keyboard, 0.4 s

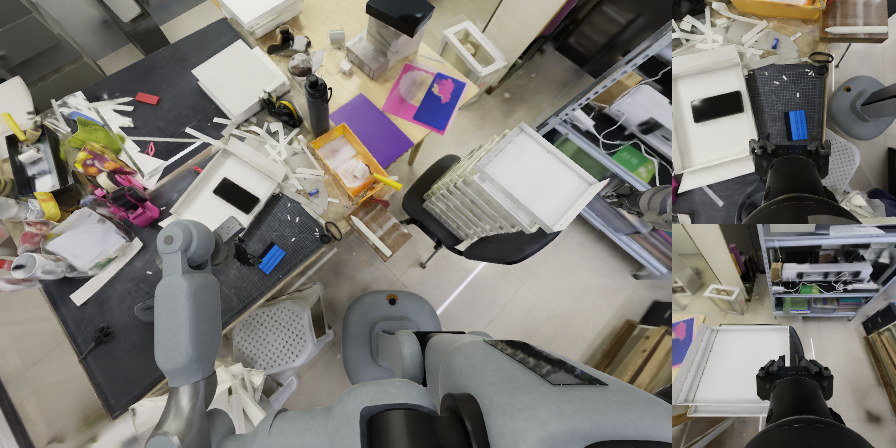R 787 651 243, 40 85 35, 67 0 -74, 24. L -269 765 109, 9 99 12, 69 2 -72, 88. Camera 872, 0 97 25, 100 0 0

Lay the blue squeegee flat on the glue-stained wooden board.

L> d6 r2 s14 q4 l1 x1
